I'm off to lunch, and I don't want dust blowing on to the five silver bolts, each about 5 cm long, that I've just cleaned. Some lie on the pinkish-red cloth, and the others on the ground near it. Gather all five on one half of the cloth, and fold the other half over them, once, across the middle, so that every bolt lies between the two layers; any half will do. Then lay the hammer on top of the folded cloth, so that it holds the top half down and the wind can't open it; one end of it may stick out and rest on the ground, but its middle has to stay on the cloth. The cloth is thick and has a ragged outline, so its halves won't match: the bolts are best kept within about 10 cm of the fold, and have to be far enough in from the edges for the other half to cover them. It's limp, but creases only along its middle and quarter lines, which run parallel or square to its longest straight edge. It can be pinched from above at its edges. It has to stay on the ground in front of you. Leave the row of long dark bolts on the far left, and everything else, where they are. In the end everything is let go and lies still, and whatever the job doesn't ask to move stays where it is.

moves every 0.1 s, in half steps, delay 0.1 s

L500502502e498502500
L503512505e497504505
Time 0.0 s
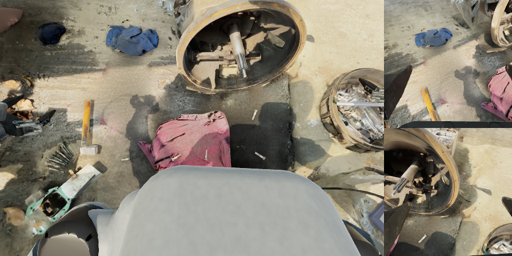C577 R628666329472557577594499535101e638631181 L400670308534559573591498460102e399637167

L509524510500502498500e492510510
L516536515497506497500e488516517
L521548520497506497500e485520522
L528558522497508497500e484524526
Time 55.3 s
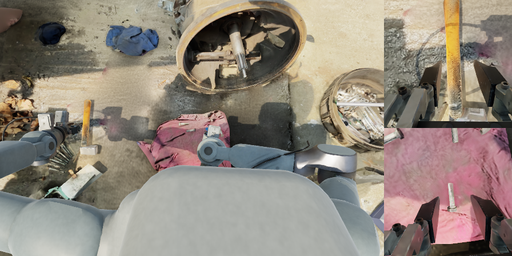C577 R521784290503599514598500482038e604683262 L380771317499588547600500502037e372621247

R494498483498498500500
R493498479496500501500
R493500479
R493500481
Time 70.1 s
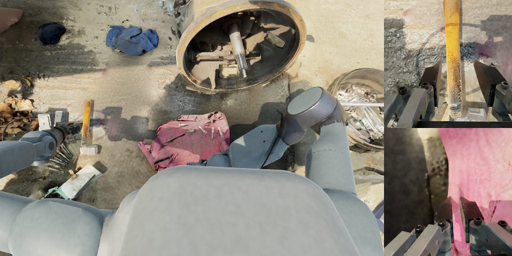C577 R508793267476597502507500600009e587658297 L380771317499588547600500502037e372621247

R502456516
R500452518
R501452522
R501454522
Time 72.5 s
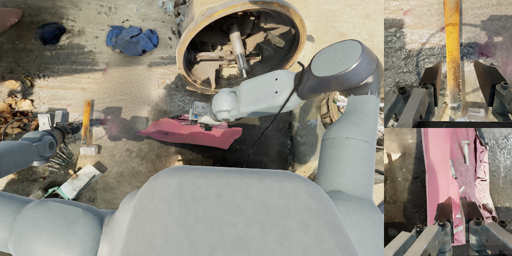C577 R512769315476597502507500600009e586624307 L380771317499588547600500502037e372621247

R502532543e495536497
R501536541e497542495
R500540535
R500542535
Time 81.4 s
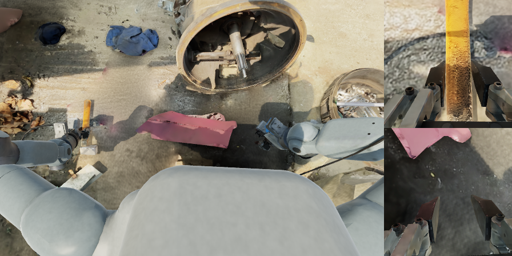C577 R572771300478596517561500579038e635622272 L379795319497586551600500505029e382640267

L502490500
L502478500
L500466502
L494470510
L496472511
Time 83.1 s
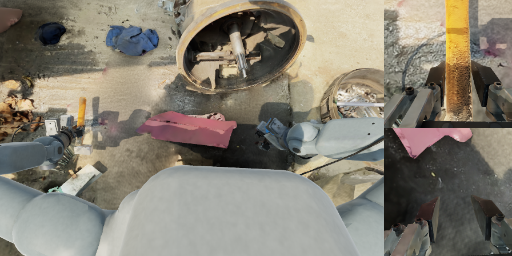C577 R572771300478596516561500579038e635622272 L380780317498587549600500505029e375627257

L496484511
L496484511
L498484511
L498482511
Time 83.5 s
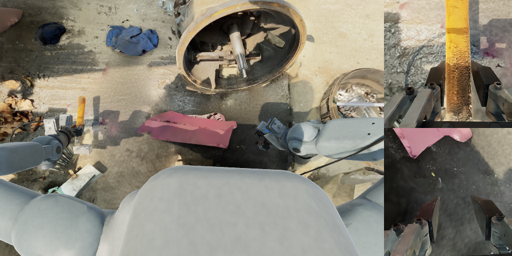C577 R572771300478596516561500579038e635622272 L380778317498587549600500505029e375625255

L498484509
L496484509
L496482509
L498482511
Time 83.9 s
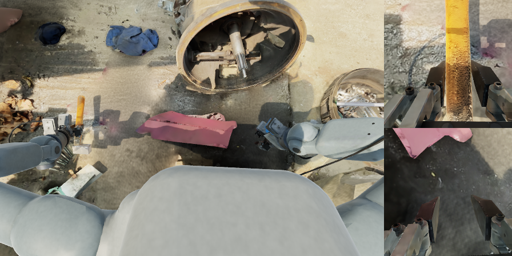C577 R572771300478596516561500579038e635622272 L380776317498587549600500505029e374624253

L499482513
L499484513
L498486511
L498490511
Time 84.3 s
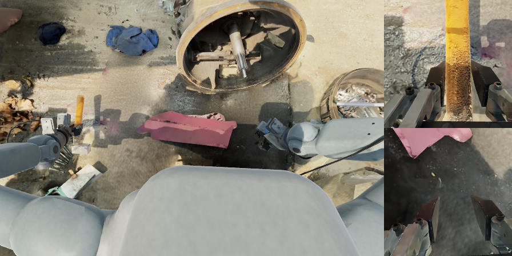C577 R572771300478596516561500579038e635622272 L380774317498587549600500505029e373623251

L498492511
L498494511
L498494511
L498492511
L498494511
L498496509
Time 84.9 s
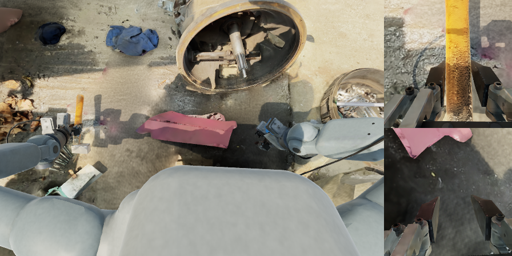C577 R572771300478596516561500579038e635622272 L380774318497587550600500505029e373623251

L499498504
hold
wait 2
L524506507498506500490e503504512
L591520520494522501490e514516542
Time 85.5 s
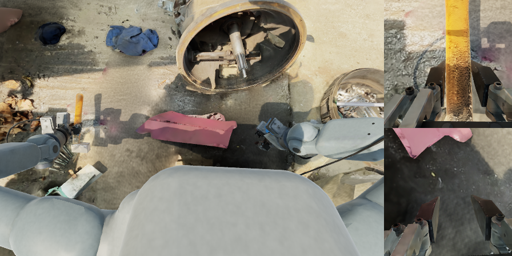C577 R572771300478596516561500579038e635622272 L380773318497586550600501505029e374623253

L685536528491546504490e529534579
L776540527493564504490e551552609
L831530508497574503490e569566619
L714516490498546500490e546542571
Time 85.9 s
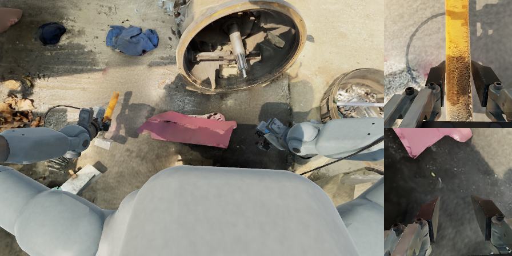C577 R572771300478596516561500579038e635622272 L426780326511588546593507464029e382631269

L720500475503544497490e555548565
L750490463513556503490e576562577
L728482464506544490490e561548559
L708464457509536488490e558542546
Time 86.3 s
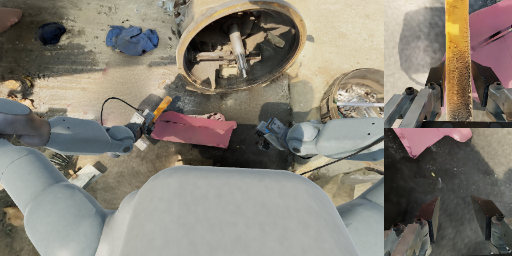C577 R572771300478596516561500579038e635622272 L474777321531584544577505436029e395642284

L659470458516532498490e558542538
L673462449510532489490e553538535
L587476467502516491490e524516513
L503502493
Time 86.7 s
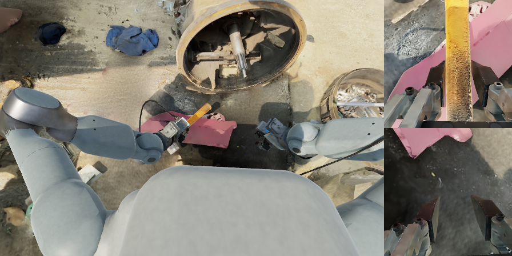C577 R572771300478596516561500579038e635622272 L497772316539580545566510425029e403648290

L493504496
L501500494
L503500493
L503500493
L503500495
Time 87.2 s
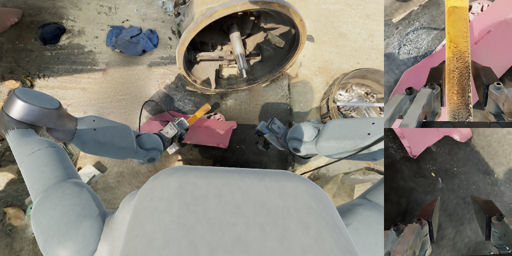C577 R572771300478596516561500579038e635622272 L496772316539580545566510425029e403648290

L503500495
hold
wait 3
L500512500
L500524500
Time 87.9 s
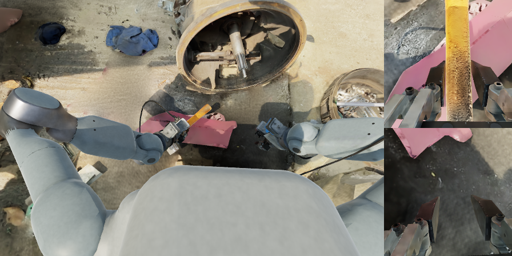C577 R572771300478596516561500579038e635622272 L497773315539580545565510425029e404648290

L500526500
L499524502
L500524502
L500524502
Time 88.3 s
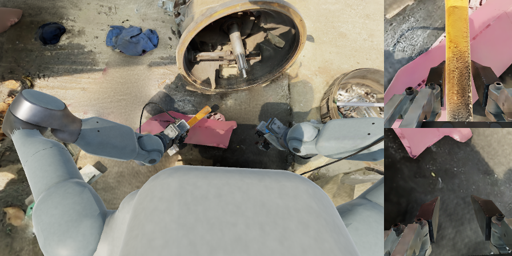C577 R572771300478596516561500579038e635622272 L497778315539581545565510425029e406651290

L500522502
L500514502
L501512504
L503512503
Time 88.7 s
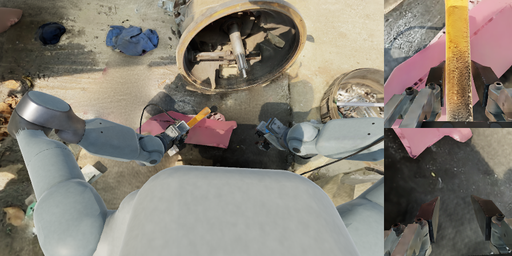C577 R572771300478596516561500579038e635622272 L496781315539581545565510425029e407653290

L500514502
L500512502
L501512504
L503510503
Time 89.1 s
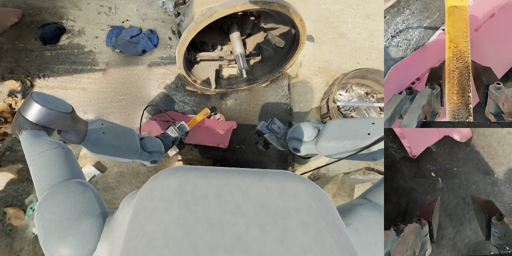C577 R572771300478596516561500579038e635622272 L496784315539581545565510425029e408655290

L503510503
L503506503
L503506503
L503508503
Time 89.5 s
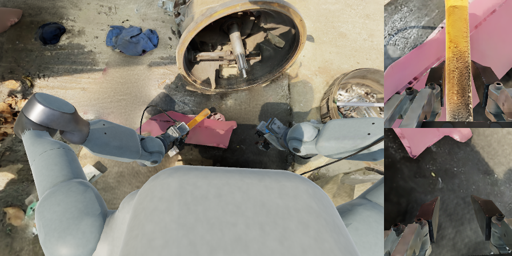C577 R572771300478596516561500579038e635622272 L496786315539581545565510425029e409656290

L503510503
L503508503
L503508503
L503504503
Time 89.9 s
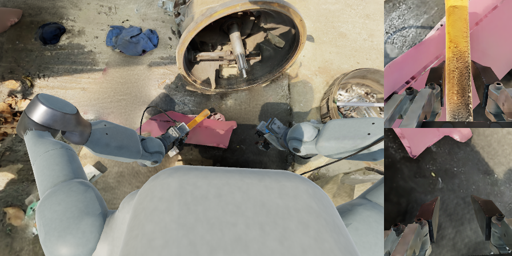C577 R572771300478596516561500579038e635622272 L496787315539581545565510425029e410657290

L503506503
L503506505
L503506503
L503502503
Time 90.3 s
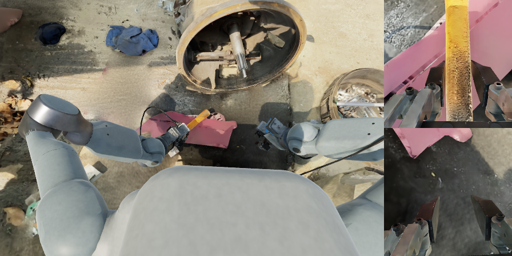C577 R572771300478596516561500579038e635622272 L496789315539581545565510425029e410658290

L503500503
L503498505
L503498505
L503498503
hold
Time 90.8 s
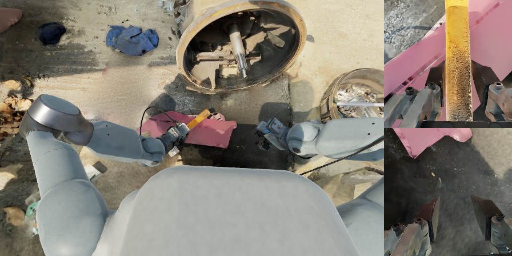C577 R572771300478596516561500579038e635622272 L497789315539581545565510425029e410658290

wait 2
L500500500500498500514
L500500500500498500514
L500500500500500500512
L490508492
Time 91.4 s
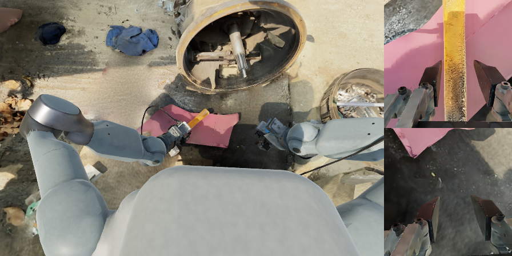C577 R572771300478596516561500579038e635622272 L498788316540580546566510425040e411658290

L490508494
L493506497
L495504497
L495490497
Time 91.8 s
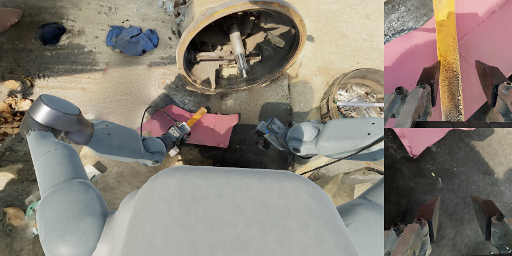C577 R572771300478596516561500579038e635622272 L497789316539580545565510425041e410658290

L497478497
L500470502
L502468500
L498468499
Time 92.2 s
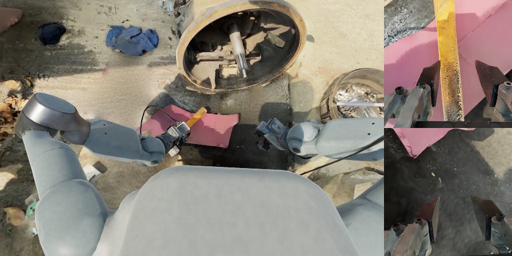C577 R572771300478596516561500579038e635622272 L497784315539580545565510425041e408655290

L497470497
L498472499
L495472497
L493470497498498500500
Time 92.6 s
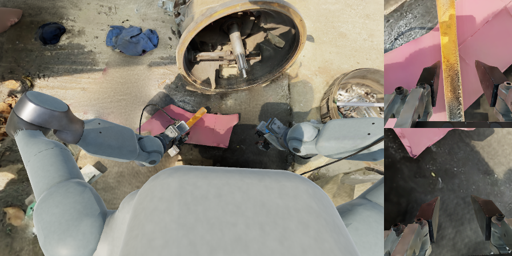C577 R572771300478596516561500579038e635622272 L496778315539580545565510425041e405652290

L493470496
L493468497
L491470496498500500500
L491470496
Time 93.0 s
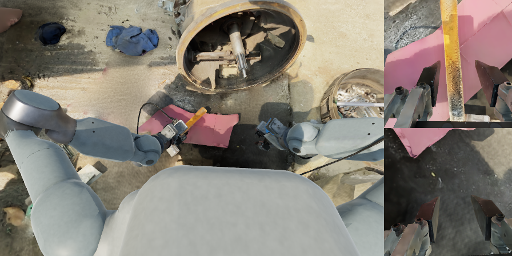C577 R572771300478596516561500579038e635622272 L494774314538581544566509425041e402648289

L493468496498498499500
L497478495
L493482496496498499514
L487480497494498501514
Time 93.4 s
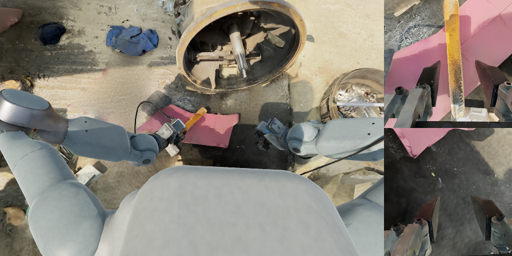C577 R572771300478596516561500579038e635622272 L492768313538582543567507426045e398643287

L481474498494496501510
L485472497496498499500
L483474498494498499500
L483476498494496499500
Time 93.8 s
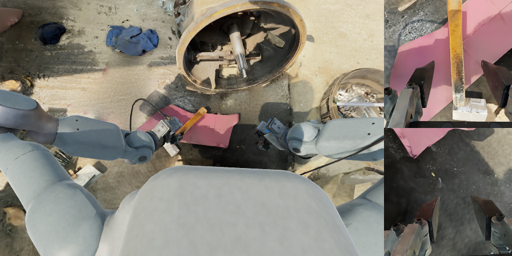C577 R572771300478596516561500579038e635622272 L489764312537584540568505427055e395640286

L485474499494496499500
L489480496
L490478500496498499505
L485478497494498499505
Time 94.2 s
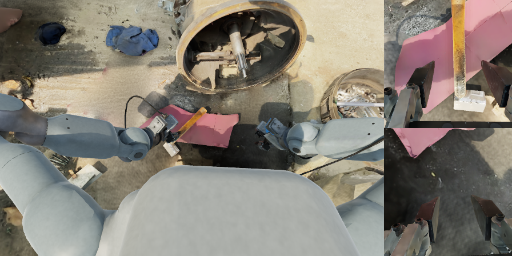C577 R572771300478596516561500579038e635622272 L485760311536586537570502428056e391635283

L484474500496496499500
L487482499
L497492497
hold
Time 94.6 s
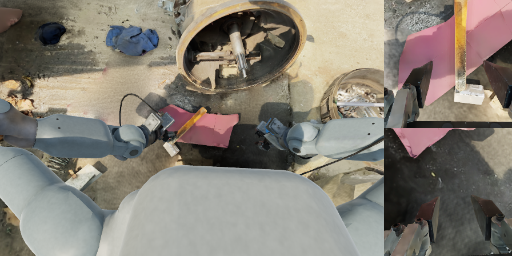C577 R572771300478596516561500579038e635622272 L483757311535586536571500430059e388632280

hold
hold
hold
hold
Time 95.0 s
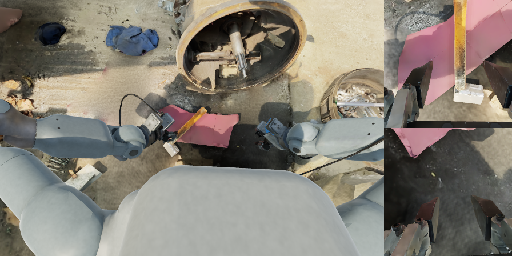C577 R572771300478596516561500579038e635622272 L483757311536586536571500429059e388632280

hold
hold
hold
hold
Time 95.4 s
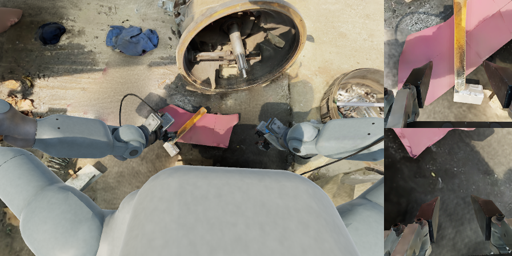C577 R572771300478596516561500579038e635622272 L483757311536586536571500429059e388632280

hold
hold
hold
hold
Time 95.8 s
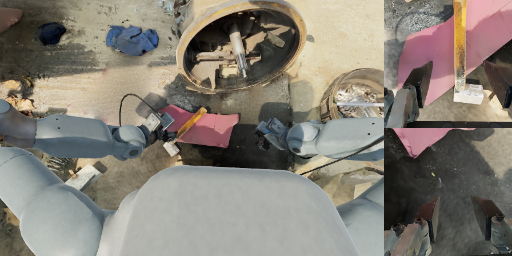C577 R572771300478596516561500579038e635622272 L483757311536586536571500429059e388632280

done
